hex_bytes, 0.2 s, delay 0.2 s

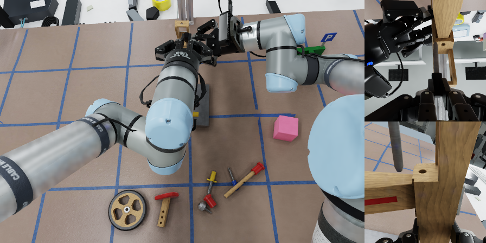R -12 602 524, -90 39 21, 6 -36 93, 38. L -16 472 435, 8 36 93, -100 -2 9, 14. Camera 801, -5 91 41, 100 6 0

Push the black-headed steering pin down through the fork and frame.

800800800800800800FFF8027F67FE7FC80D802FF5
